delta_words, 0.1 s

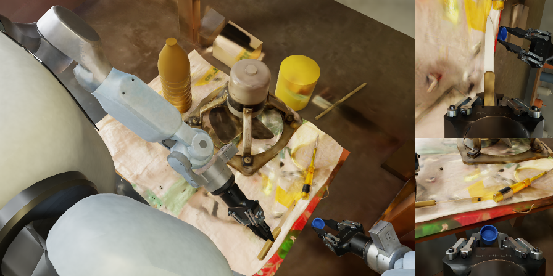R 288 965 320, -42 71 57, 80 -1 60, 30. L 149 930 276, 63 56 -54, 53 -81 -23, 19. Camera 959, 0 86 52, 100 0 0

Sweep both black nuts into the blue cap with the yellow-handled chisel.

R left 4 down 2 away 1 tipaway 0 close 7 L right 6 down 1 near 4 tipaway 0 close 19
